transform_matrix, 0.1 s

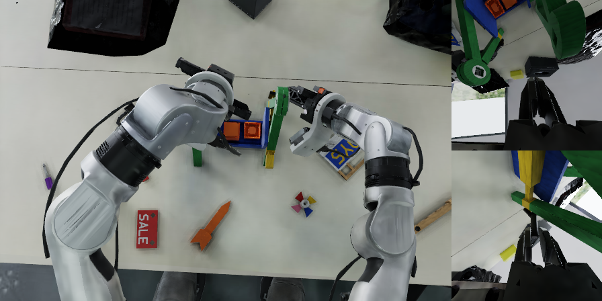R 446 -73 96, 53 59 -61, -6 74 66, 11. L 409 52 223, 64 -9 -76, 31 94 15, 0. Camera 145 19 834, 24 2 -97, 10 -100 0
right matrix: -0.848 -0.063 0.527 0.446 0.311 0.744 0.591 -0.073 -0.429 0.665 -0.611 0.096; gripper: 0.011
left matrix: -0.702 0.313 0.640 0.409 0.333 0.938 -0.093 0.052 -0.630 0.147 -0.763 0.223; gripper: 0.000

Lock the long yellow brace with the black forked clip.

right matrix: -0.847 -0.068 0.528 0.443 0.308 0.746 0.590 -0.074 -0.434 0.662 -0.611 0.100; gripper: 0.000
left matrix: -0.701 0.313 0.641 0.409 0.333 0.938 -0.094 0.052 -0.631 0.147 -0.762 0.223
